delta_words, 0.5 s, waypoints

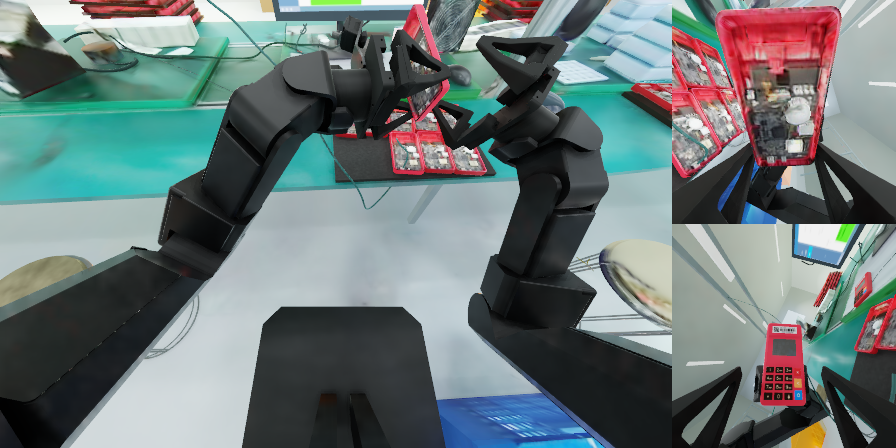R 174 131 311, -82 -30 50, -9 91 39, 91. L 124 138 289, 97 7 22, 15 -91 -39, 63. Base. Camera 305, 0 87 50, 100 0 0

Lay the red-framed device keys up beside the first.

R left 4 up 5 near 2 ccw 1 tipleft 1 open 1 L up 2 away 1 tipright 1 close 23 B500500500
